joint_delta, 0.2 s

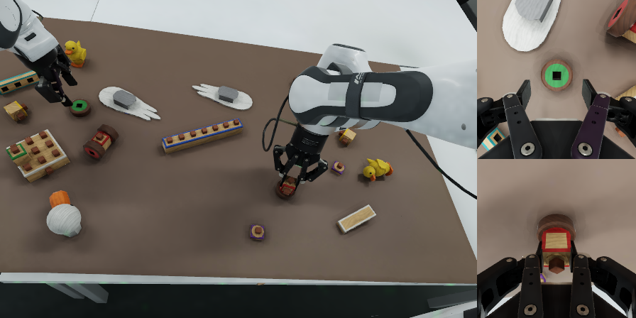R joints 15 1 2 -135 15 116 27, 366 -236 44, -40 11 -91, -30 -95 2, 32. L joints -10 10 2 -122 -20 133 95, 572 328 66, 3 -25 -97, -100 -8 -1, 67. Camera 8 11 714, 52 -15 -84, -2 -99 16

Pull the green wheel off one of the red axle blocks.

R503486504504498488505468 L500500500500500500500501
